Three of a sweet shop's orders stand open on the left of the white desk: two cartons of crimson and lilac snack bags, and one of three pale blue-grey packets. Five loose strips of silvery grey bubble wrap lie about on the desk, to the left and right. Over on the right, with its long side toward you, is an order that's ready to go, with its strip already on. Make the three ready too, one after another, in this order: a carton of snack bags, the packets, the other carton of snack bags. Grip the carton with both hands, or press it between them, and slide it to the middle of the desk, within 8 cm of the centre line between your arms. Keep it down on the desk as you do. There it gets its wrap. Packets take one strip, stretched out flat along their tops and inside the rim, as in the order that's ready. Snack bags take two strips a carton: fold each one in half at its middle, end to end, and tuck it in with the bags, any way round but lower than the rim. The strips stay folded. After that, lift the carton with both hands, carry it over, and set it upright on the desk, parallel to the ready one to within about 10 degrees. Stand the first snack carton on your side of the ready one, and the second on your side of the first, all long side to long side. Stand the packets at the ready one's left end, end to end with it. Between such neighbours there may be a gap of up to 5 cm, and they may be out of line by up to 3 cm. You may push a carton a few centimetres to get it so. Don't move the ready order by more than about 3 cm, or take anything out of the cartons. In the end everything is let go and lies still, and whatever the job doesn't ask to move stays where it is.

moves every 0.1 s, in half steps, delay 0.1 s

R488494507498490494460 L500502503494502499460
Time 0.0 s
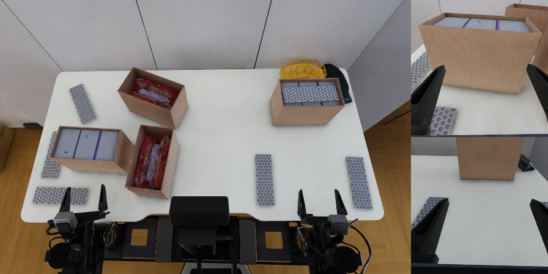C567 R580685290502503600600498498098 L410683292491500600600497509097

R476486515495482488460 L501506504489504499460
R459482526493472482460 L504508507480508498460
R454482533489468481460 L505510509476510496460
R453486537489468481460 L509510511475514498460
R448490538488464479463 L509510511475514498465
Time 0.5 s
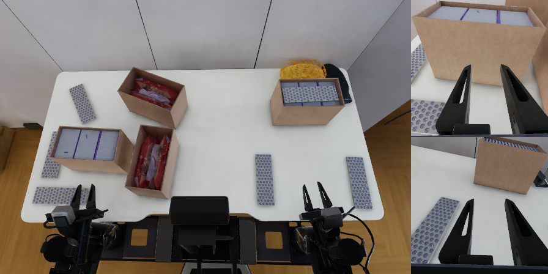C567 R572679294483505598597484518030 L410684293494512599600496506028

R448492541489468478479 L510510509475512498481
R442494540491464476500 L510510509473512499500
R441496541492464478500 L508510509472508500500
R447498546493470480500 L516510510472512500500
R440500547495468478500 L514512507473506502500
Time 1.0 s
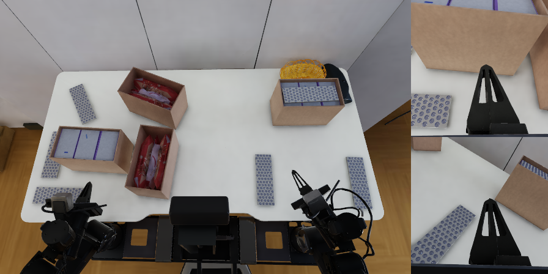C567 R558674303456511589582465545000 L411686295501534594600493502000

R435504546496466477500 L517512504473508502500
R457510530494480487500 L507508502483502501500
R456514531495480488500 L517506502484510503500
R444506536502472483500 L514510498480504501500
R456508531498480488500 L513506500484506503500
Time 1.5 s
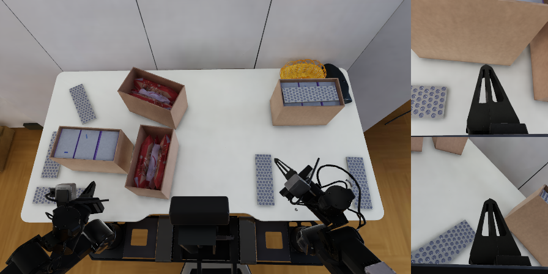C567 R546673311439517578563451560000 L413689296503549587600492501000

R454514533497482490500 L513506497484504503500
R443512534503474485500 L517508496481506503500
R449510532503478487500 L513506497484502503500
R448518535501480489500 L513506494486500502500
R440518537505474488500 L519508492484502500500
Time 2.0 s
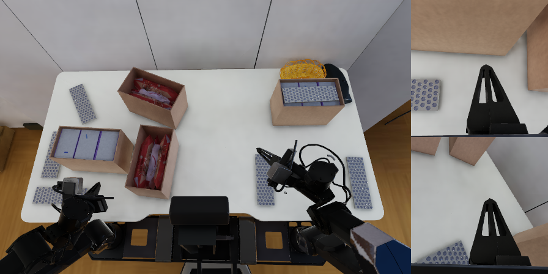C567 R534673318428520566545442568000 L417690295505561579600492500000

R444518536504478489500 L520506493487506503500
R444524536501480489500 L524506491488510505500
R437522537507476489500 L524506488488506505500
R441520536508478491500 L524506488488508507500
R441530536505478491500 L527504488488512510500
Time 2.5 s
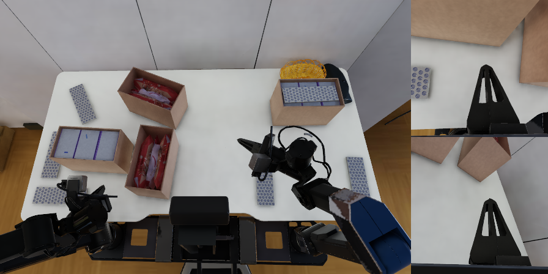C567 R521674326418522552525432568000 L420691293505569572600491502000

R437530537508476491500 L523504486488504505500
R441528536509478492500 L520504486490504503500
R440532534508478494500 L524504485489504506500
R434532534511476494500 L526504484491500505500
R439532530511480494500 L524504485492504506500
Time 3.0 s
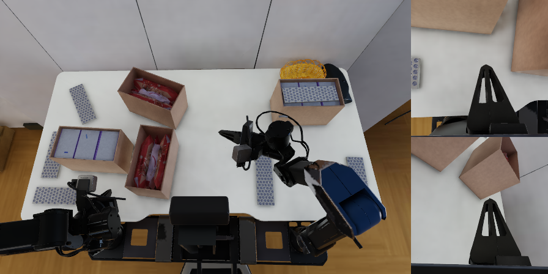C567 R507677333410522538508423563000 L426692290505575566600492502000

R438534528509480495500 L527504483494504508500
R432534525512476495500 L530502480495500507500
R437534524509478495500 L533502480495502509500
R437538521507478496500 L539502481498502507500
R432538518510478497500 L543502480502500506500
